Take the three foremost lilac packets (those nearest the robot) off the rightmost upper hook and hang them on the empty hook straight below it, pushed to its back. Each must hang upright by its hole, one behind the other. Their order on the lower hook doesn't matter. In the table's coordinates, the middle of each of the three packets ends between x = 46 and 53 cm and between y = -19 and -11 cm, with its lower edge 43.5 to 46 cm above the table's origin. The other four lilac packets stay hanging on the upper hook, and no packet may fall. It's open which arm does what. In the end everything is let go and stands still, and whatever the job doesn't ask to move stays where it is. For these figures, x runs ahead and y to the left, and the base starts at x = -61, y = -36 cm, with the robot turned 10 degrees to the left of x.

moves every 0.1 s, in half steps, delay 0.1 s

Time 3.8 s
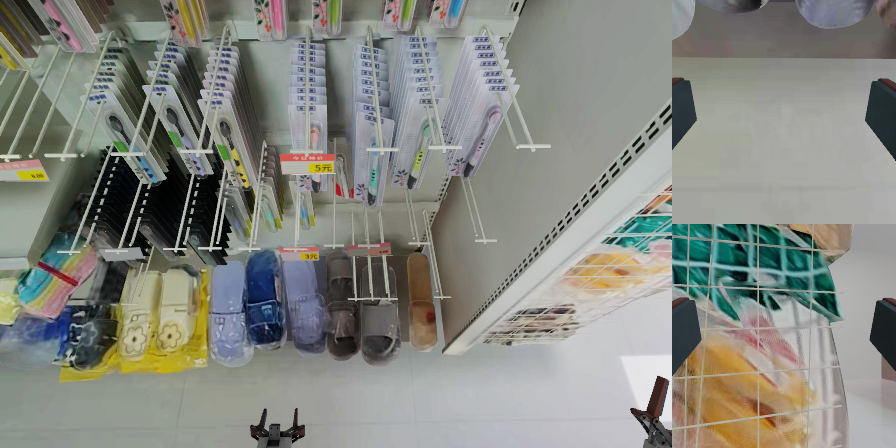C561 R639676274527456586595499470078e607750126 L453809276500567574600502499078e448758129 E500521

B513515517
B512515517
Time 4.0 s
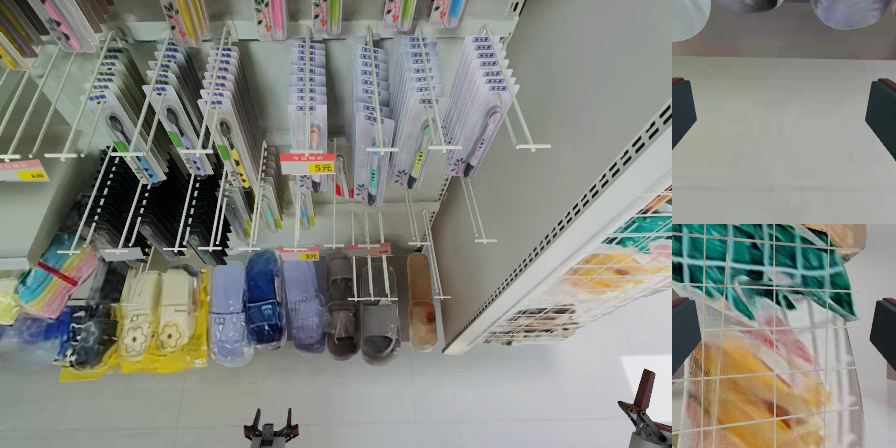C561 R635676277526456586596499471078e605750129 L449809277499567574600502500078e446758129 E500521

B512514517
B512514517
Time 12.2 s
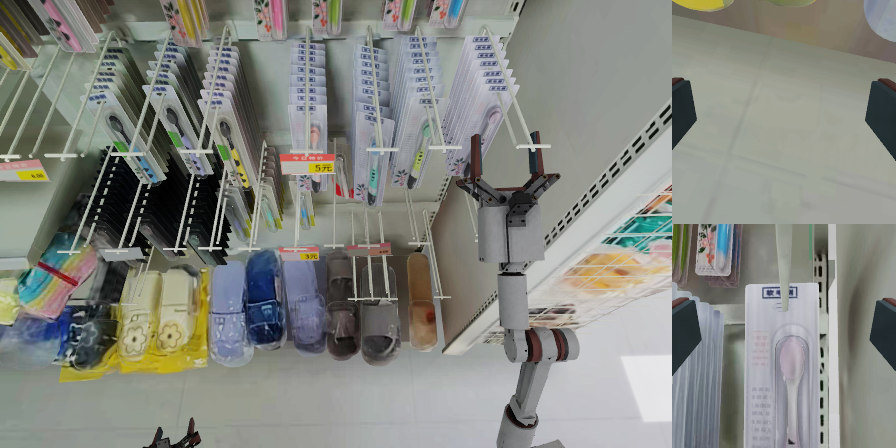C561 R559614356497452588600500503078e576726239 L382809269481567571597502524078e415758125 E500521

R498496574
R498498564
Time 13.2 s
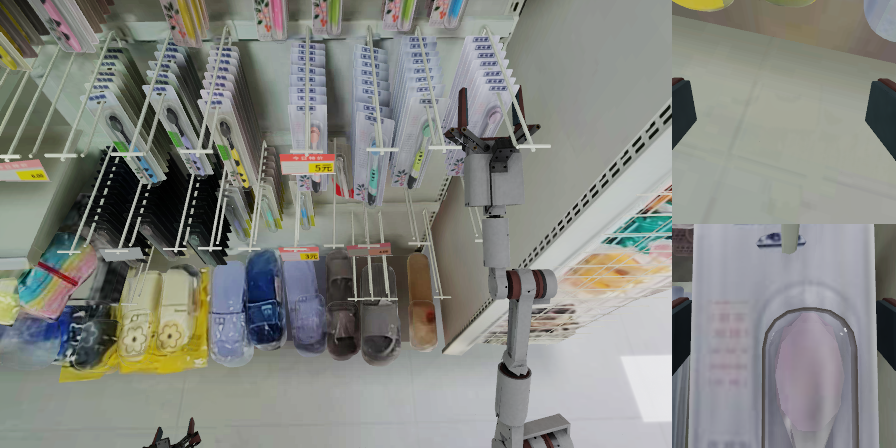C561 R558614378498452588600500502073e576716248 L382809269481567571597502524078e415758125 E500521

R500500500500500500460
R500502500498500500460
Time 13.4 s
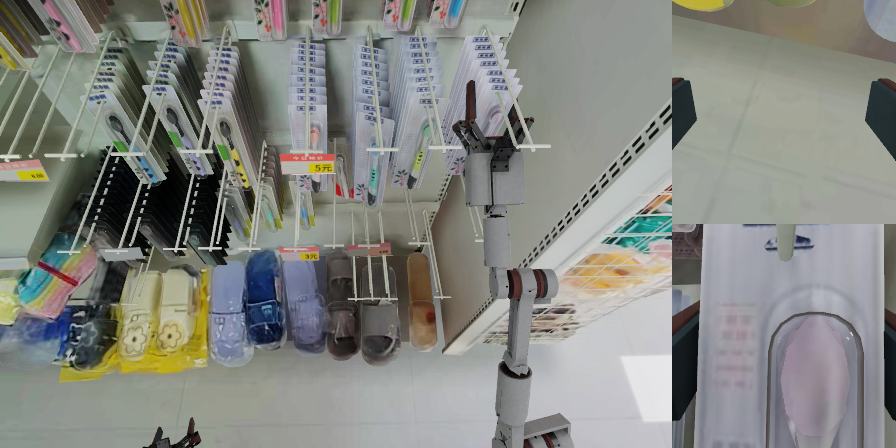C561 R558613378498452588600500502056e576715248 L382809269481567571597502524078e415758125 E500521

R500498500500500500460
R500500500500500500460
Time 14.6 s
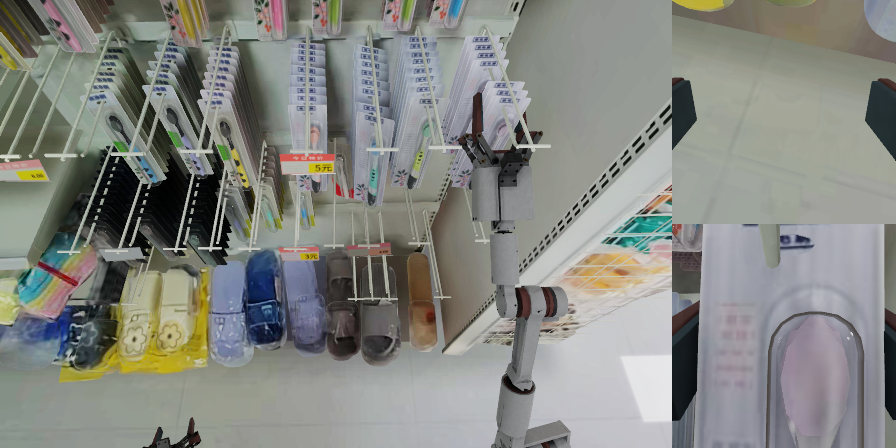C561 R560613368499453588600500502055e576720244 L382809269481567571597502524078e415758125 E500521

R500500436498500501490
R500500442496500501490
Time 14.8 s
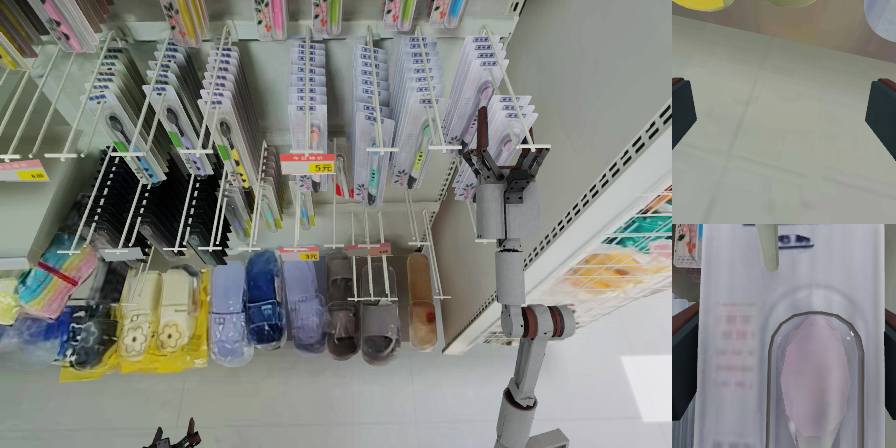C561 R560613361499453588600500502055e576723242 L382809269481567571597502524078e415758125 E500521

R499500446
R501498449498500500490
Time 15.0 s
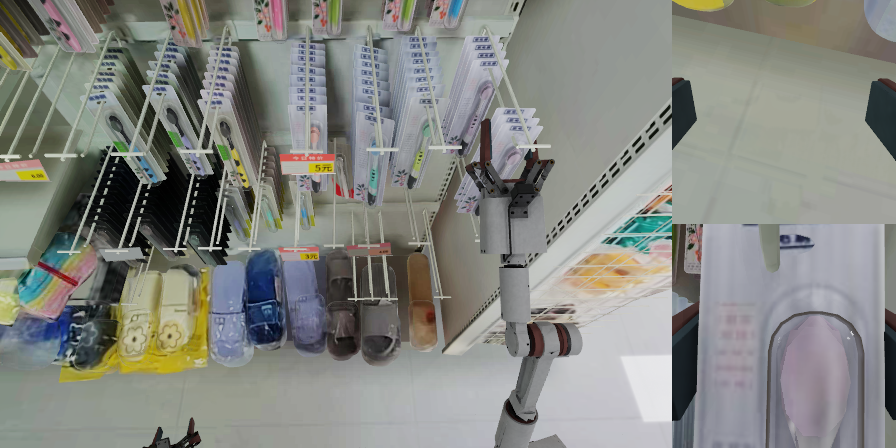C561 R560612355499455589600500501055e574724239 L382809269481567571597502524078e415758125 E500521

R500498452
R499496454
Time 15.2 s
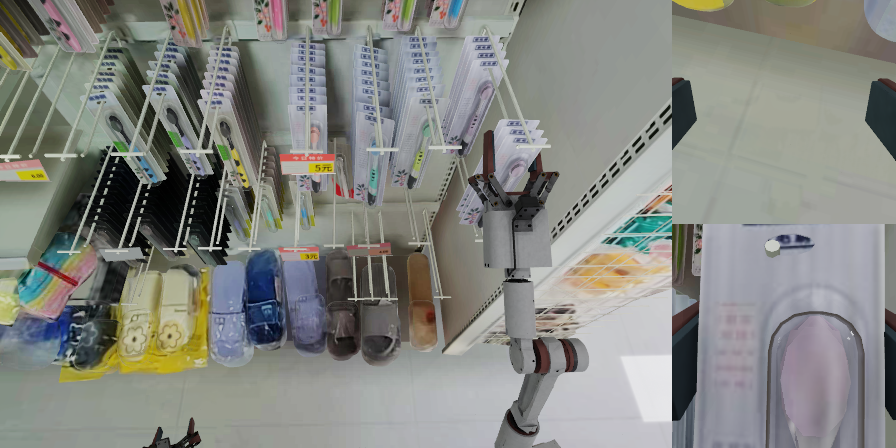C561 R560613350499456590600500501055e574726237 L382809269481567571597502524078e415758125 E500521

R500498442
R501498430
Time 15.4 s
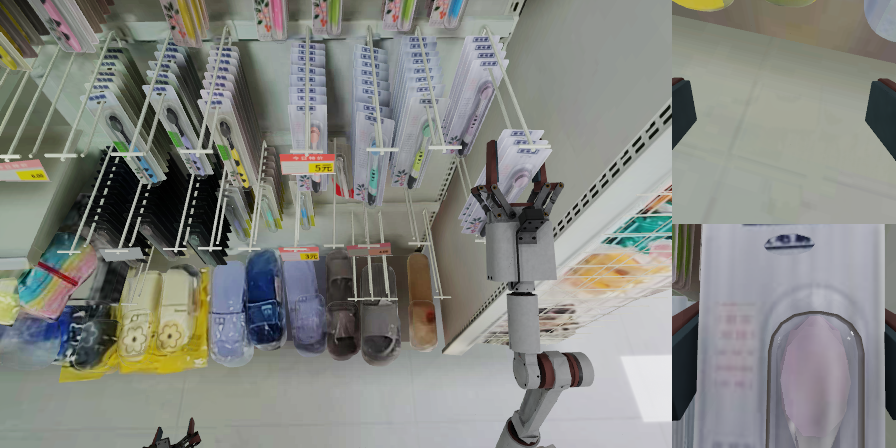C561 R560612344499456590600500501055e573727235 L382809269481567571597502524078e415758125 E500521

R499500430
R499502430
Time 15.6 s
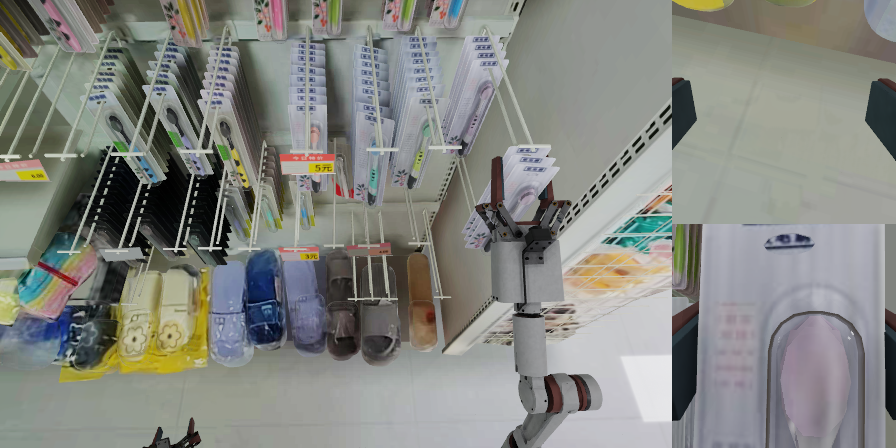C561 R560612336499456590600500502055e572730233 L382809269481567571597502524078e415758125 E500521

R501520440e515528475
R504536450e527536468
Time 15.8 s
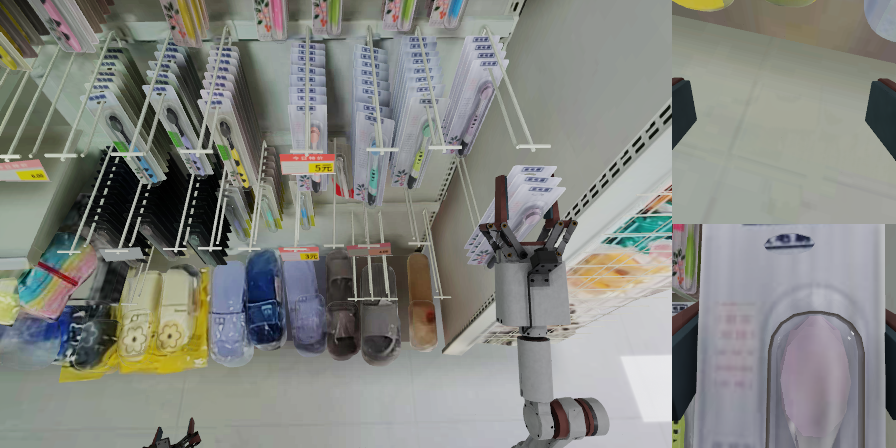C561 R560613329498456590600501502055e571732229 L382809269481567571597502524078e415758125 E500521

R505552470
R505564489
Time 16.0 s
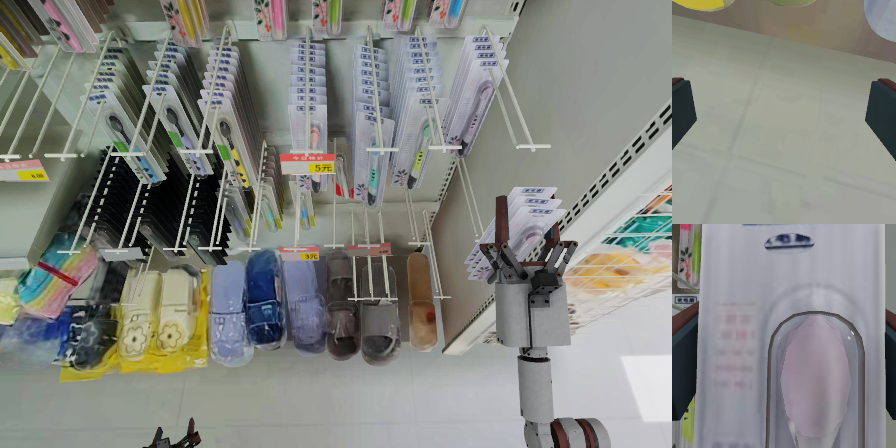C561 R560617324499455589600501502055e574736225 L382809269481567571597502524078e415758125 E500521

R505586495
R507600498
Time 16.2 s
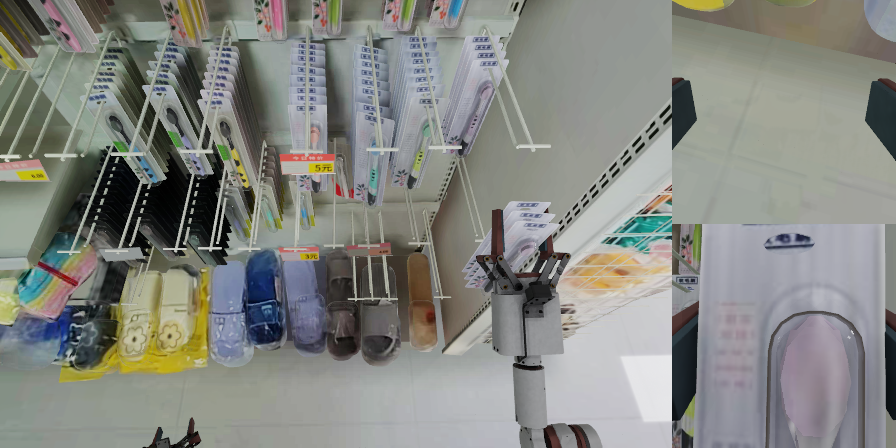C561 R561625323499455589600501502055e577741218 L382809269481567571597502524078e415758125 E500521

R509618498
R509630498496498499490
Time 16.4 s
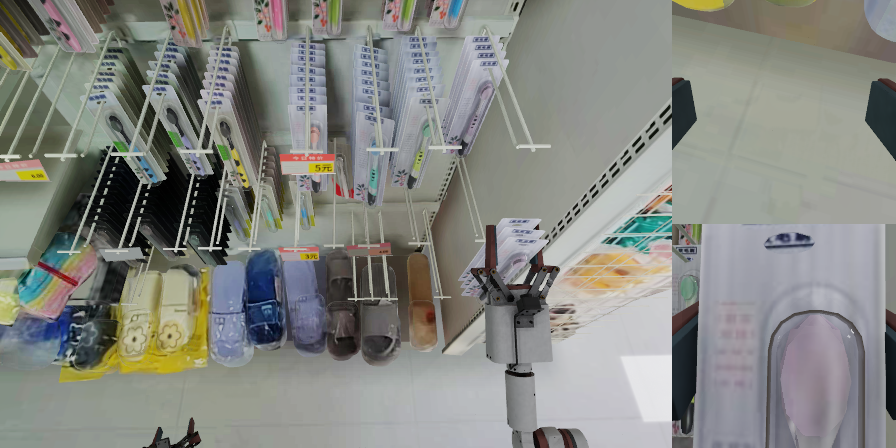C561 R562635322498455589600501502055e580747209 L382809269481567571597502524078e415758125 E500521

R508626500e533538395
R511616499
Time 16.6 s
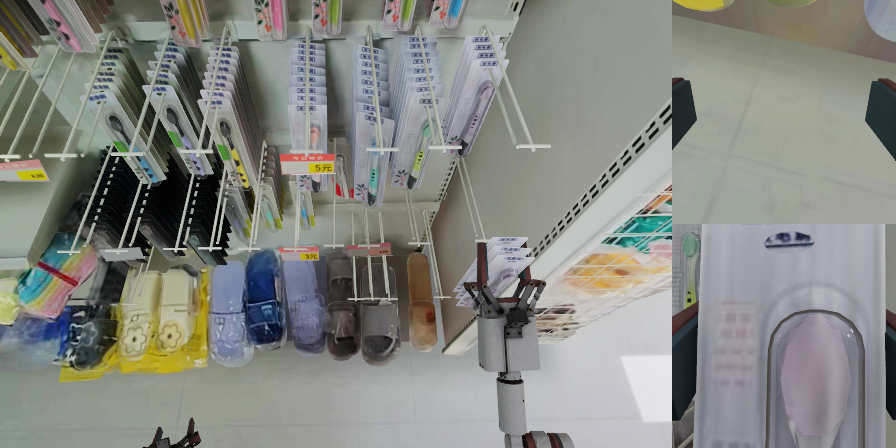C561 R563652322497455589600500503055e585753195 L382809269481567571597502524078e415758125 E500521

R509602498
R506590500
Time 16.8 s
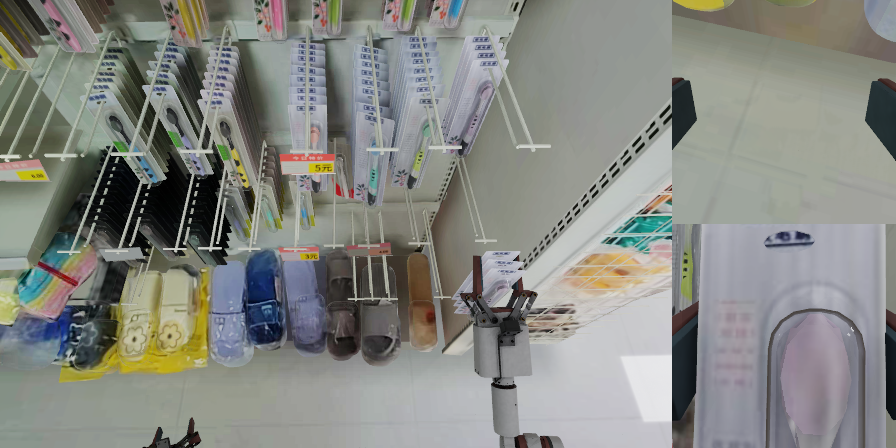C561 R564663322497456590600500503055e586755185 L382809269481567571597502524078e415758125 E500521

R505576505
R505566514
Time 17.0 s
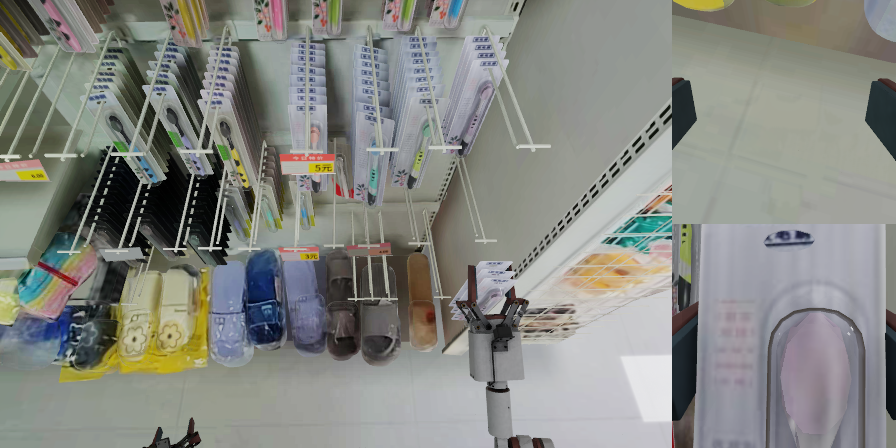C561 R564669322497456590600500503055e585756180 L382809269481567571597502524078e415758125 E500521

R504544532500498500490
R500528548
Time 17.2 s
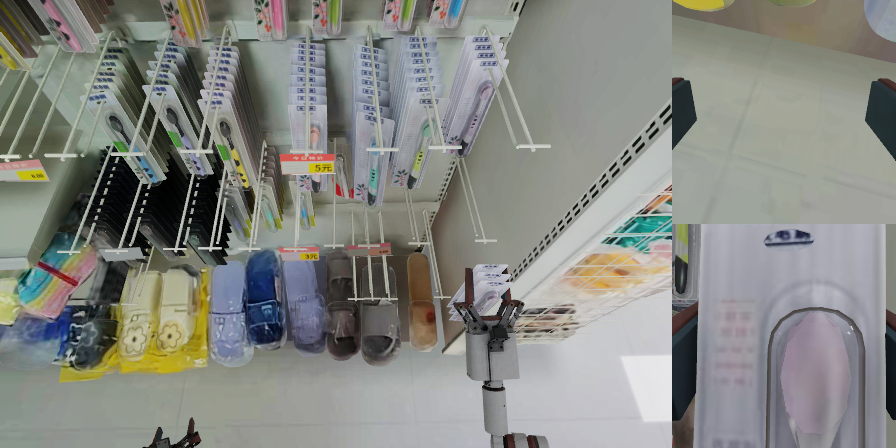C561 R564677325497457590600500504055e585756179 L382809269481567571597502524078e415758125 E500521

R499514551
R497504551
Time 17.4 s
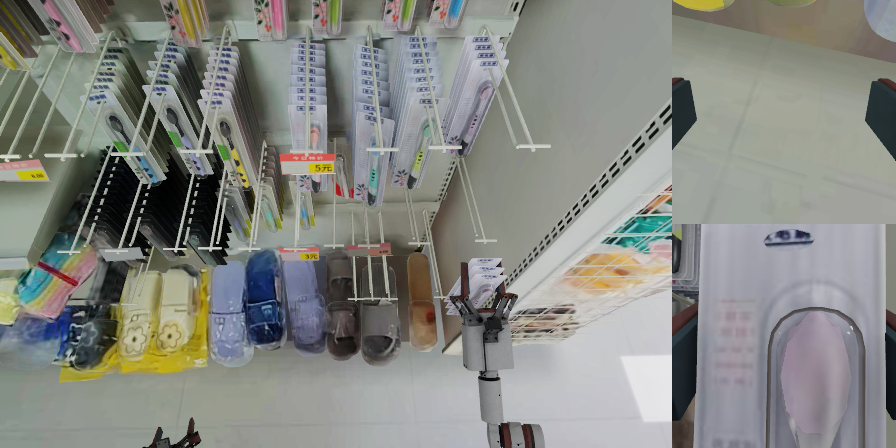C561 R564678329496456590600500504055e585755181 L382809269481567571597502524078e415758125 E500521

R498498539
R499498527
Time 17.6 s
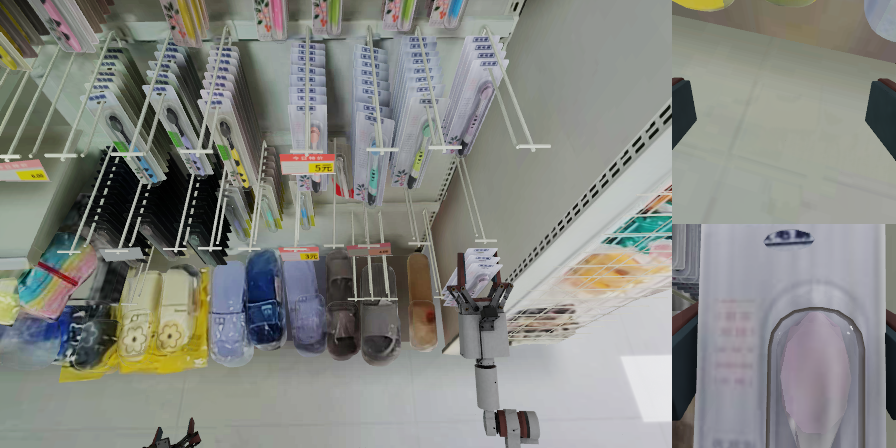C561 R564679335496456590600500504055e584755186 L382809269481567571597502524078e415758125 E500521

R499500518
R501498513
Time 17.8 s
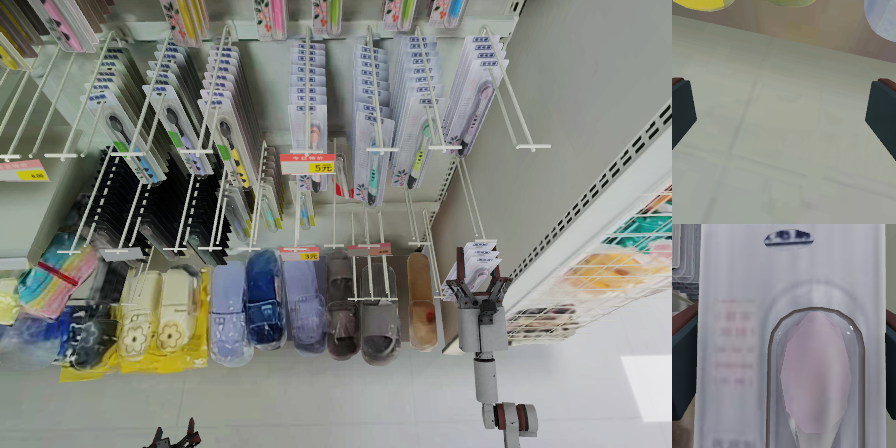C561 R564679337496456590600500504055e584754188 L382809269481567571597502524078e415758125 E500521

R499498510
R500498508
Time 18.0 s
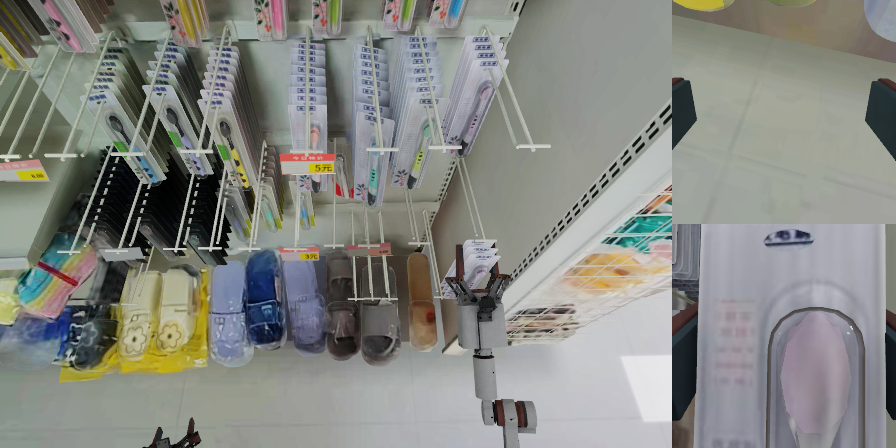C561 R564679338496456590600500504055e584754189 L382809269481567571597502524078e415758125 E500521

R501500504
hold
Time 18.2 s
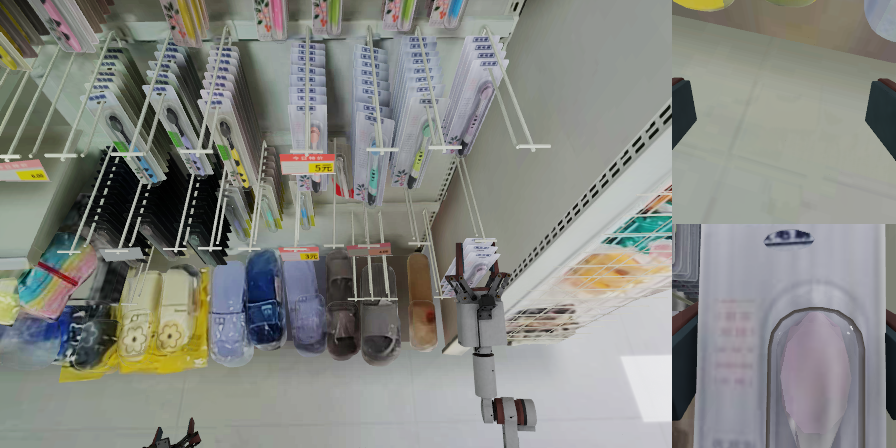C561 R564679339496456590600500504055e584754190 L382809269481567571597502524078e415758125 E500521

hold
hold
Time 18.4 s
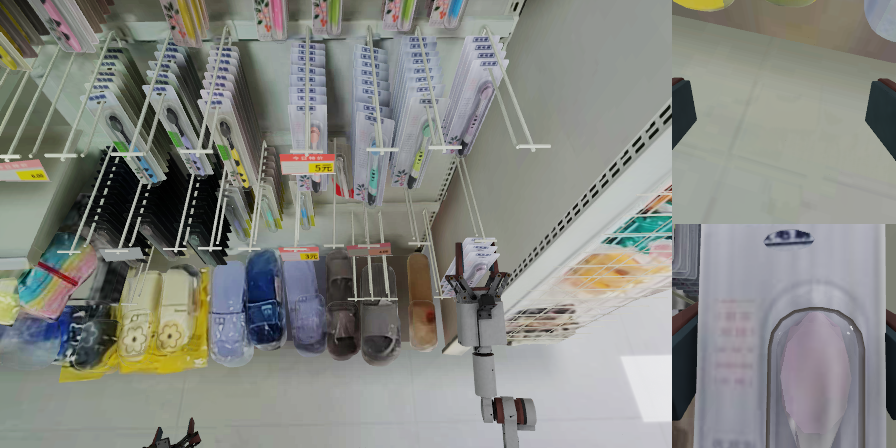C561 R564679339496456590600500504055e584754190 L382809269481567571597502524078e415758125 E500521

hold
R500498506
R501496513
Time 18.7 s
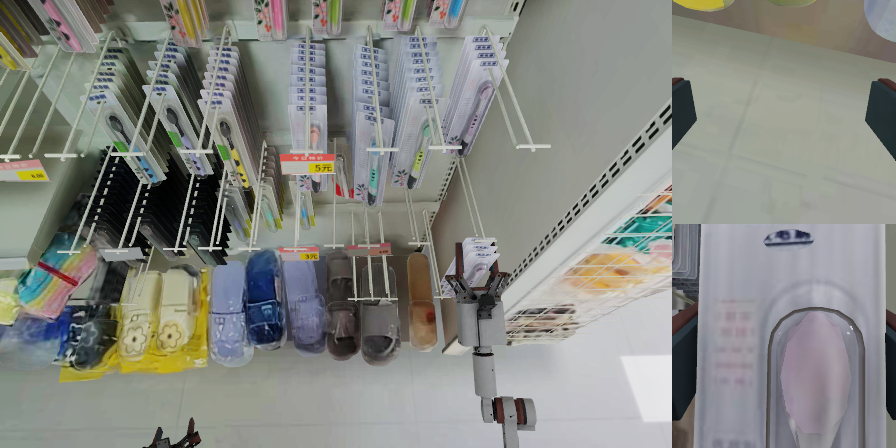C561 R564679339496456590600500504055e584754190 L382809269481567571597502524078e415758125 E500521

R500496515
R499498514
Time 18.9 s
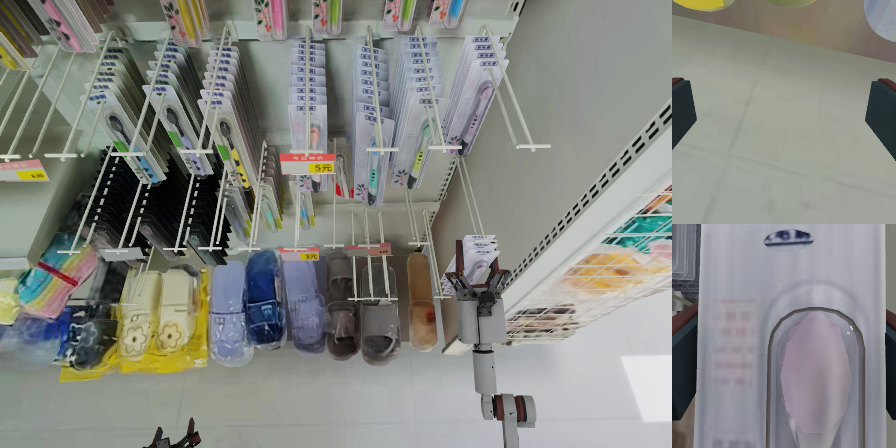C561 R564678341496456590600500504055e584754191 L382809269481567571597502524078e415758125 E500521

R499500514
R500500516
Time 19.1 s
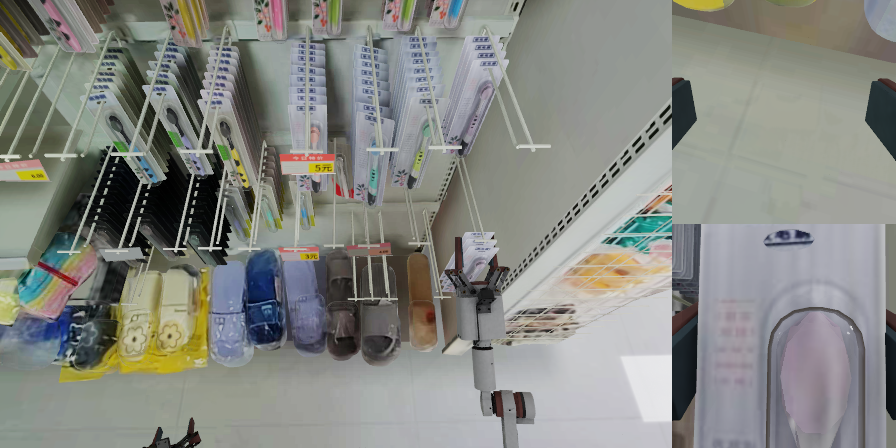C561 R564678342496456590600500504055e584753193 L382809269481567571597502524078e415758125 E500521

R499500518
R499500518
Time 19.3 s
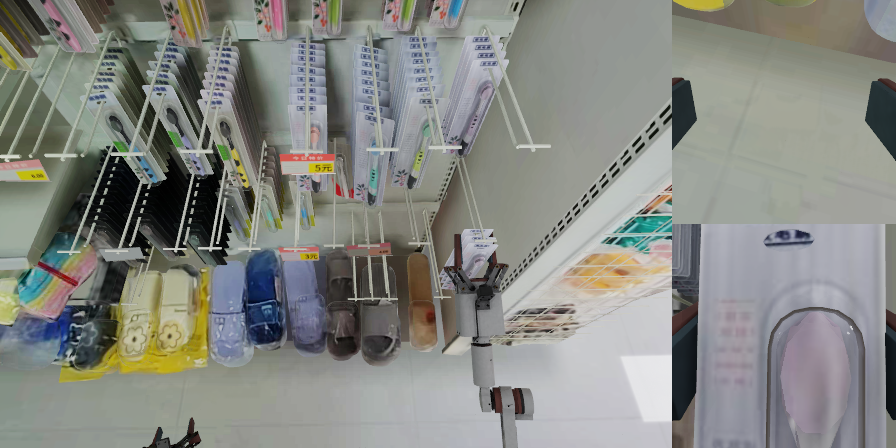C561 R564678344496456590600500504055e584753194 L382809269481567571597502524078e415758125 E500521

R500500516
R499500514
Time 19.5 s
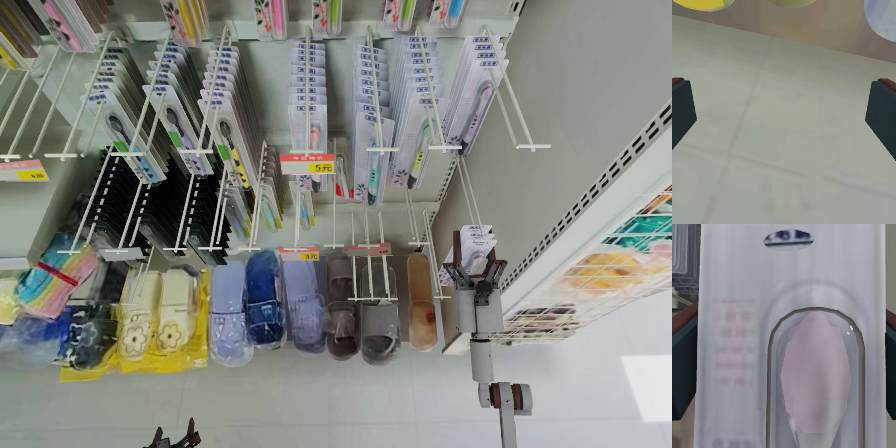C561 R564679347496456590600500504055e583752196 L382809269481567571597502524078e415758125 E500521

R499498510
R499498510
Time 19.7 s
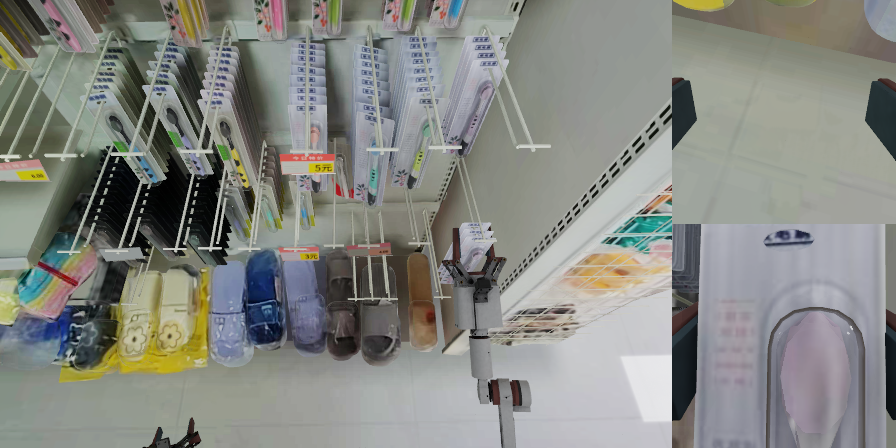C561 R564679348496456590600500504055e583752197 L382809269481567571597502524078e415758125 E500521

R499500510
R499500510
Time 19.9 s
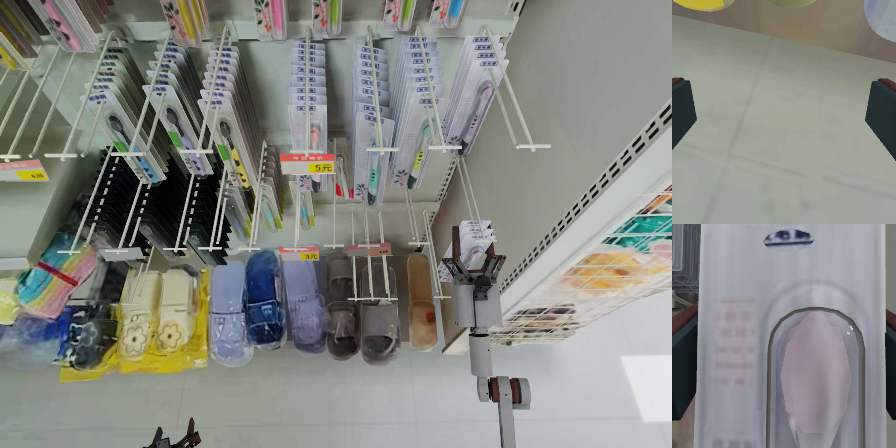C561 R564678349496456590600500504055e583752198 L382809269481567571597502524078e415758125 E500521

R500500506
R500500506
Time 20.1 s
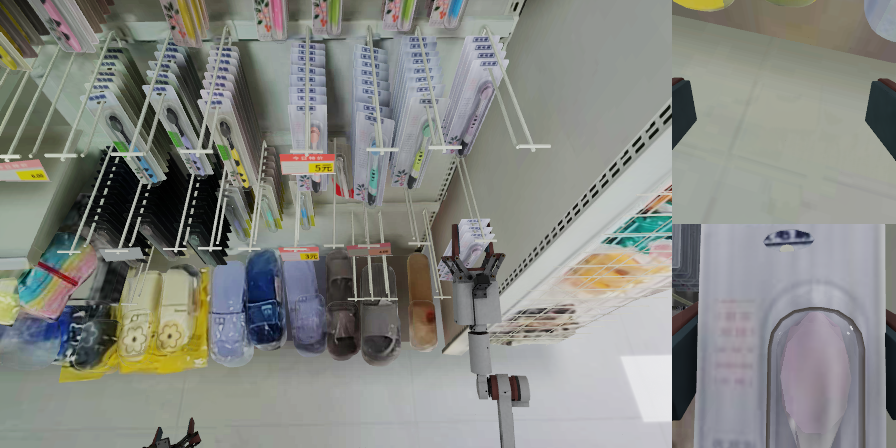C561 R564679350496456590600500504055e583751199 L382809269481567571597502524078e415758125 E500521

R500500508
R500500508
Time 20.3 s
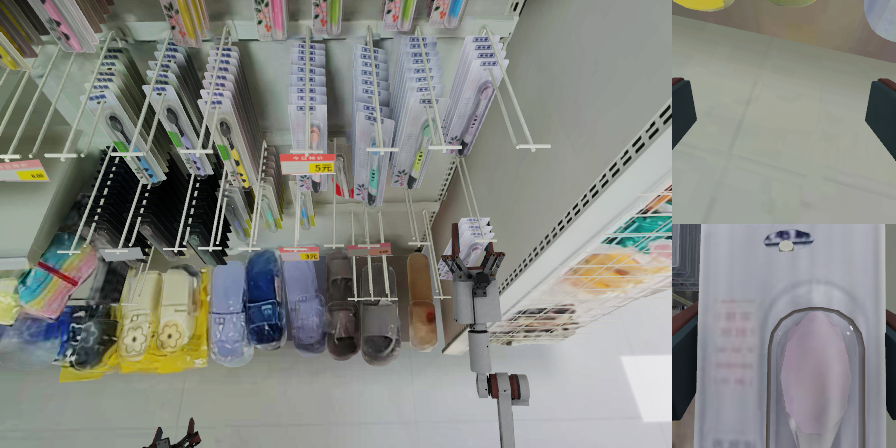C561 R564679350496456590600500504055e583751199 L382809269481567571597502524078e415758125 E500521

R500500508
R499500506
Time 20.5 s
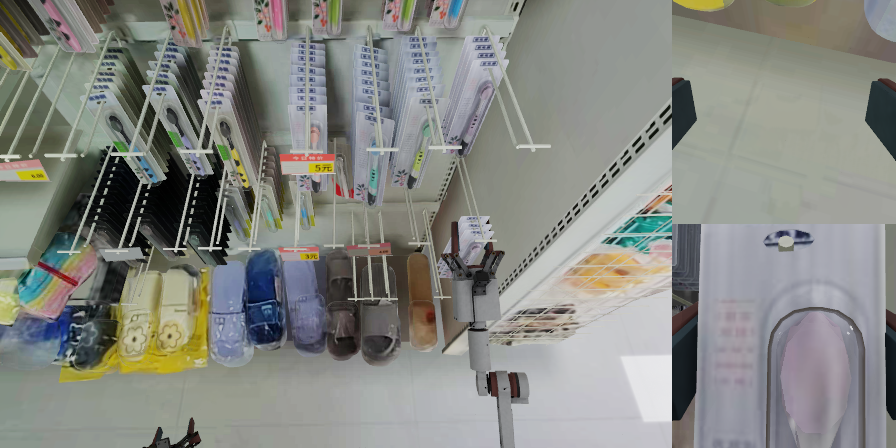C561 R564679351496456590600500504055e583751200 L382809269481567571597502524078e415758125 E500521

R499500504
R500500506
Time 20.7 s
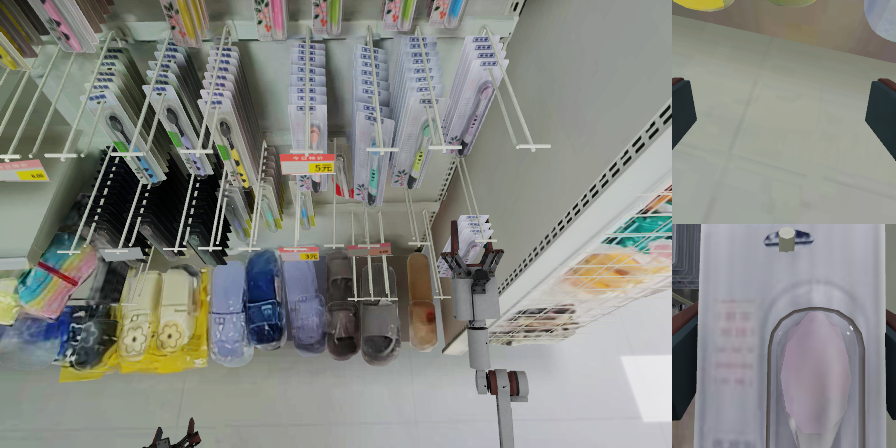C561 R563679352496456590600500504055e583751201 L382809269481567571597502524078e415758125 E500521

R500498508
R500498508
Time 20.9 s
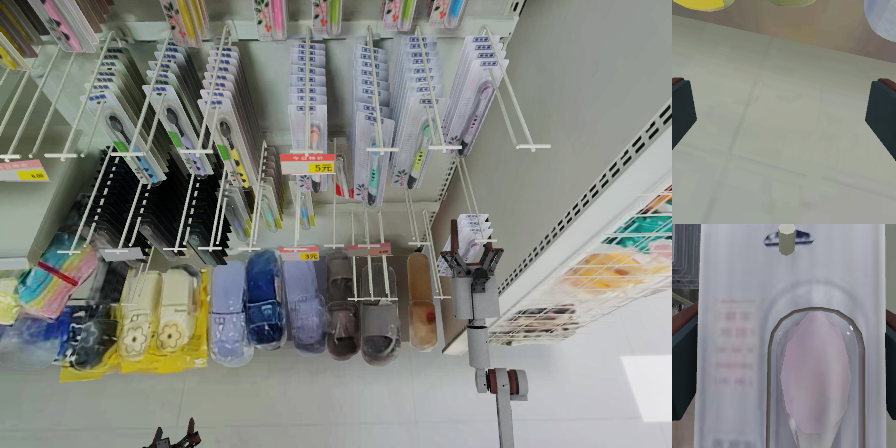C561 R563679353496456590600500504055e583751201 L382809269481567571597502524078e415758125 E500521

R500498508502500500490
R500498508
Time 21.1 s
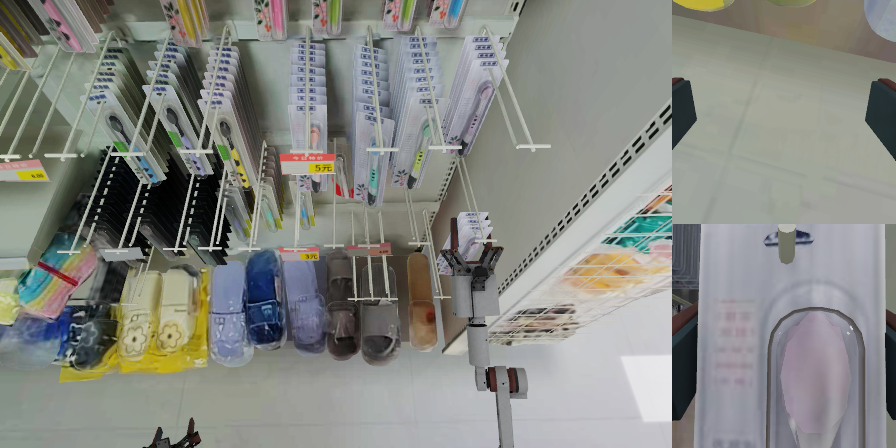C561 R564678353496456590600500504055e583750202 L382809269481567571597502524078e415758125 E500521

R500500508
R499498504
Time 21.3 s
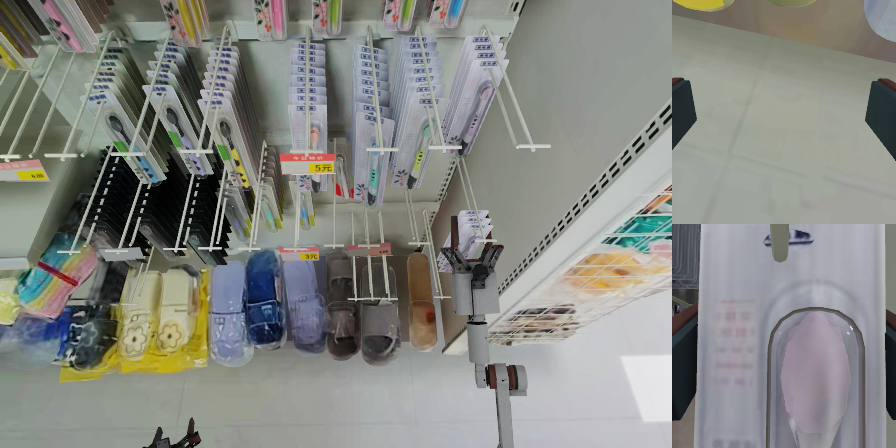C561 R564679354496455589600500504055e582750203 L382809269481567571597502524078e415758125 E500521

hold
hold
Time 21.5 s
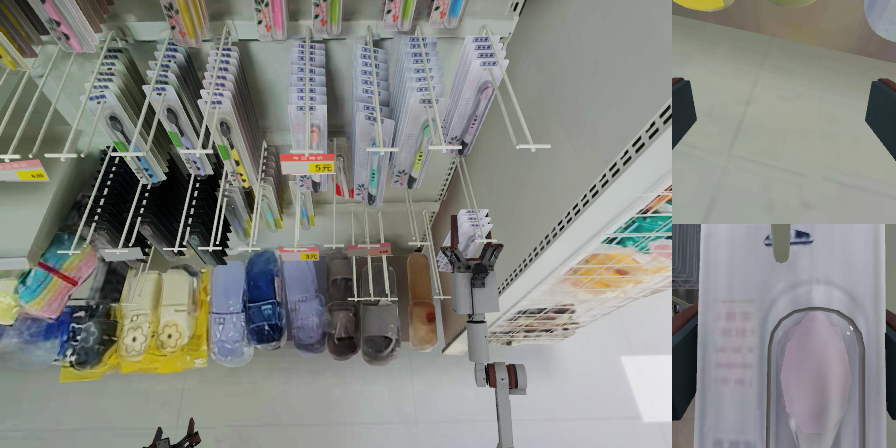C561 R564679355496455589600500504055e582750203 L382809269481567571597502524078e415758125 E500521

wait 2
R498500508502500500490
R498502516
R495502536504500501490
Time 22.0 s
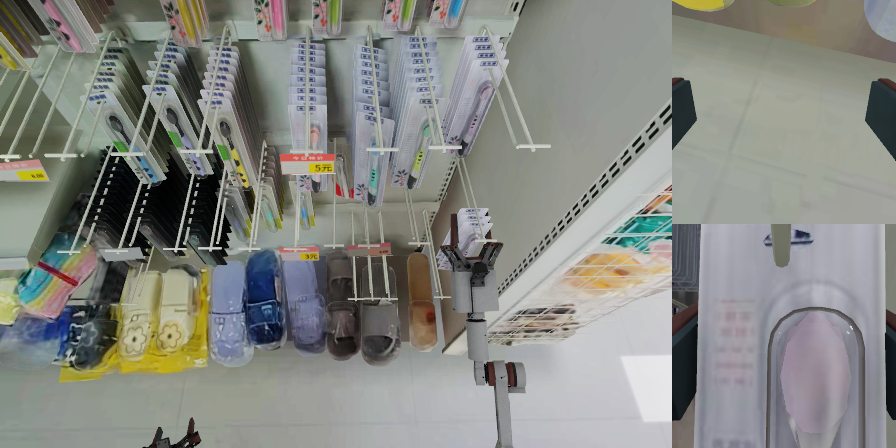C561 R564679356497455589600500504055e581749204 L382809269481567571597502524078e415758125 E500521

R493502552
R495502567
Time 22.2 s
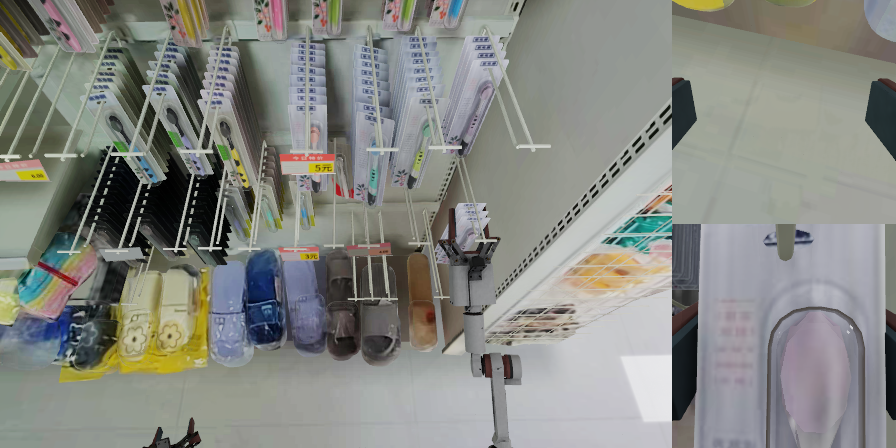C561 R563679360497453588600500504055e580747208 L382809269481567571597502524078e415758125 E500521

R497498576
R497498578
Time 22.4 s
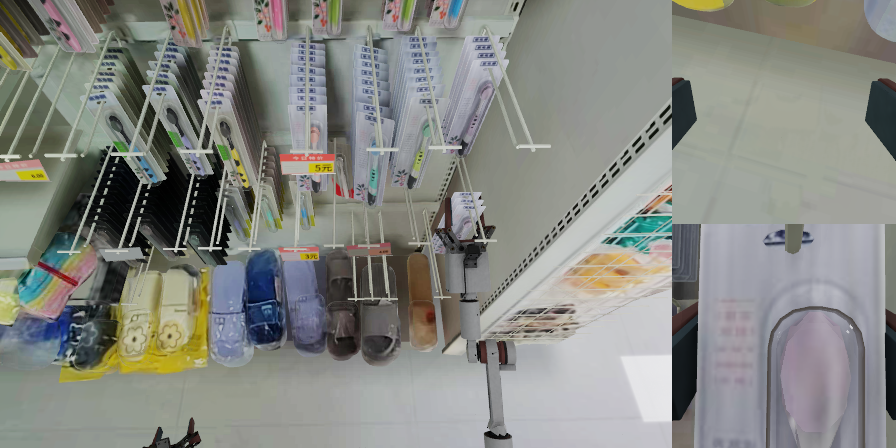C561 R562679368497453588600501504055e578744214 L382809269481567571597502524078e415758125 E500521

R497498576
R499496576
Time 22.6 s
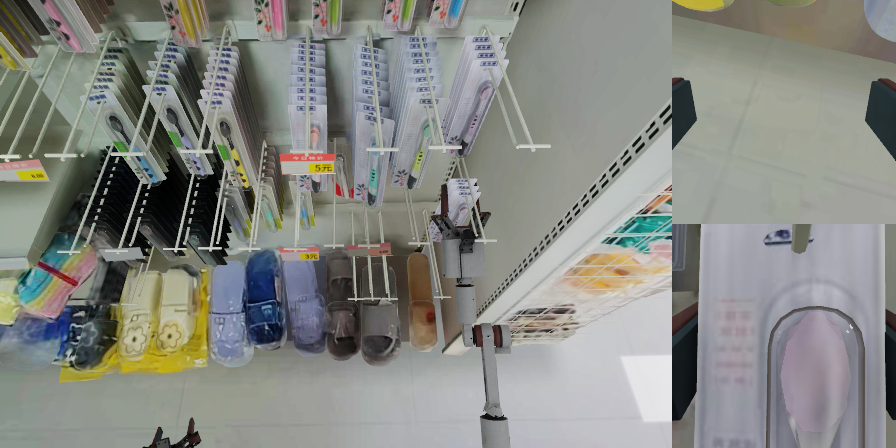C561 R562679376497453588600501504055e577740221 L382809269481567571597502524078e415758125 E500521

R499496578
R498498572
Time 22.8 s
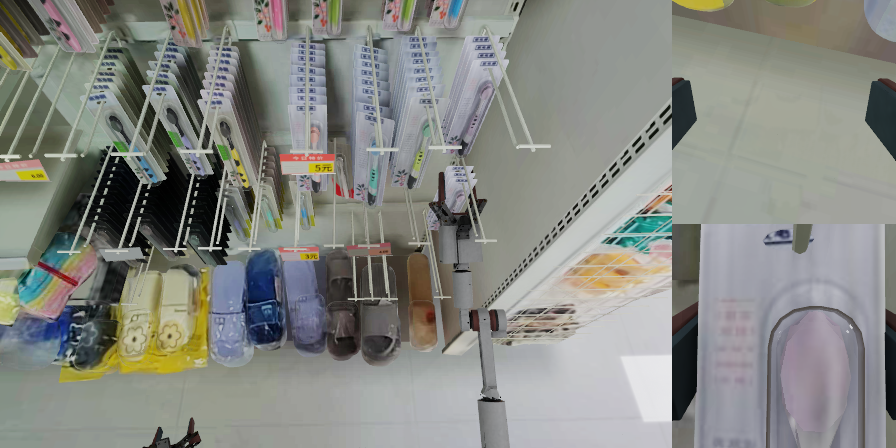C561 R561679387496453588600500504055e576733229 L382809269481567571597502524078e415758125 E500521

R498496565
R501496554
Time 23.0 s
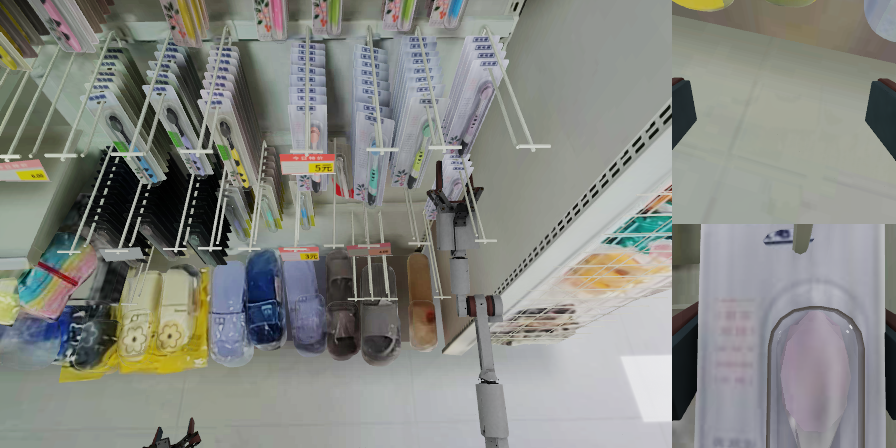C561 R561679392497453588600501504055e575729234 L382809269481567571597502524078e415758125 E500521

R500496541
R499498527
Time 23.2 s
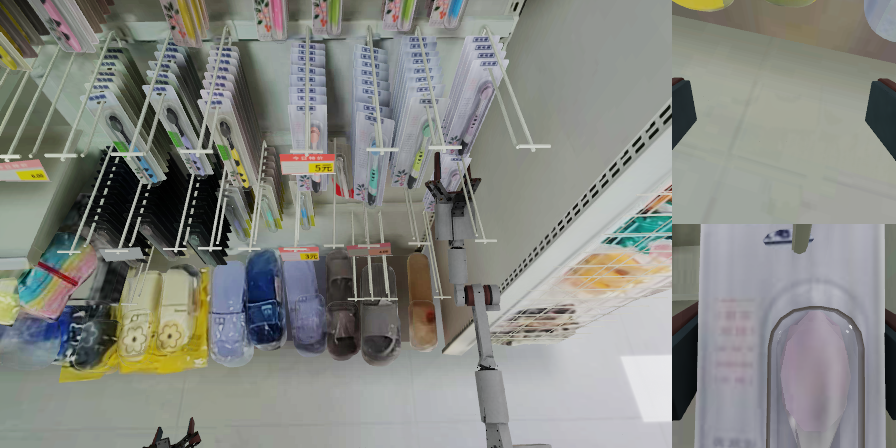C561 R561679397497453588600501504055e576725239 L382809269481567571597502524078e415758125 E500521

R502498517
R500498508
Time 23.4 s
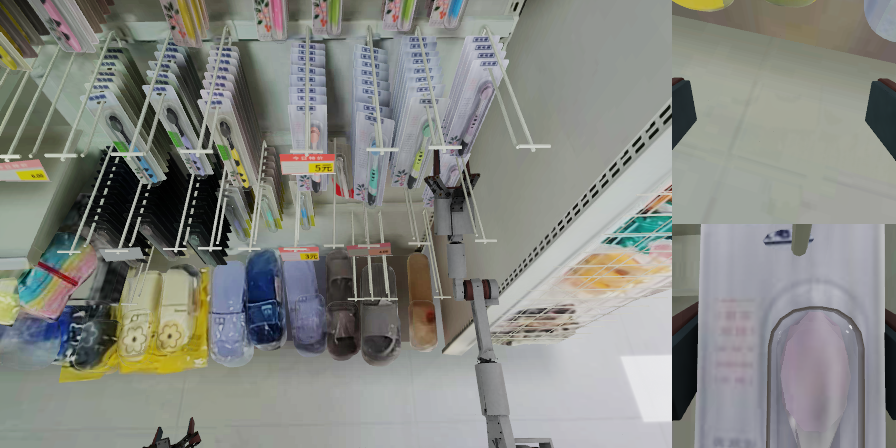C561 R561679400497453588600501504055e576722241 L382809269481567571597502524078e415758125 E500521

hold
hold
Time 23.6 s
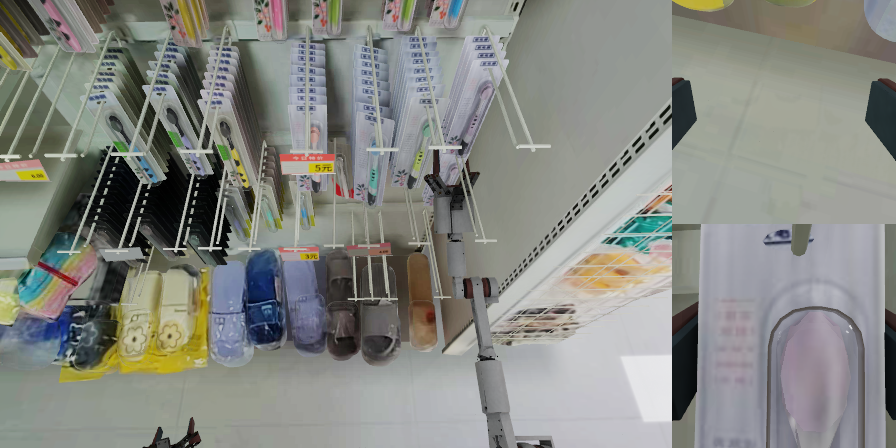C561 R561679401497453588600501504055e576722242 L382809269481567571597502524078e415758125 E500521

hold
R504500501
R506500500
R504500499
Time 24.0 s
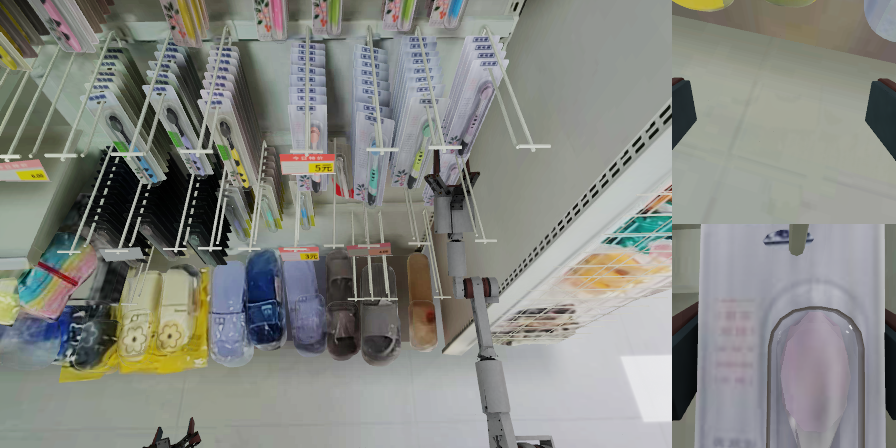C561 R561679401497453588600501504055e576722242 L382809269481567571597502524078e415758125 E500521

hold
R502500500502500500524
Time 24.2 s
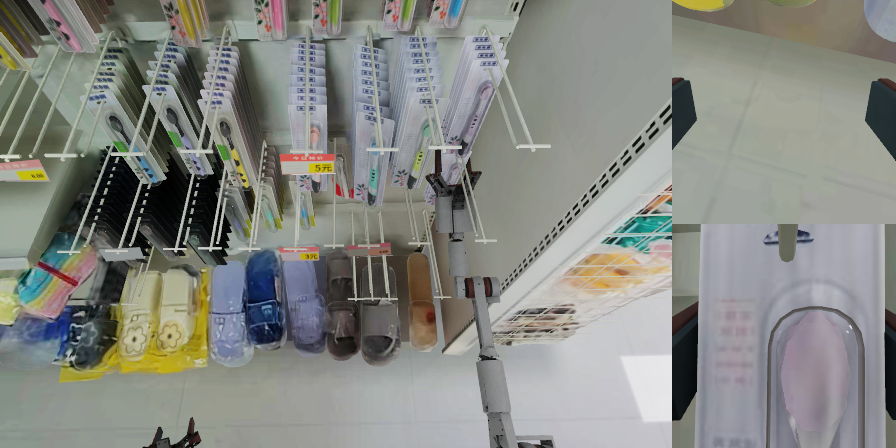C561 R562679401497453588600501504055e577722242 L382809269481567571597502524078e415758125 E500521

R500500500502500500524
R500502502500500500521
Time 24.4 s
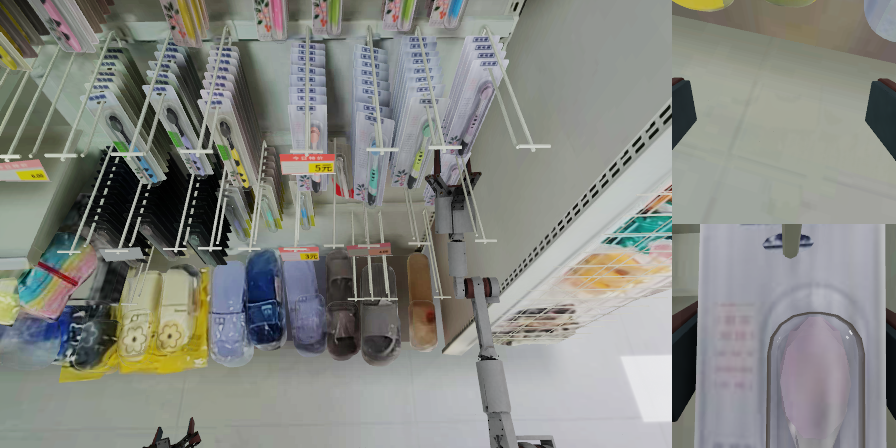C561 R561679400497452588600501504065e577722242 L382809269481567571597502524078e415758125 E500521

R500498500500500500506
hold
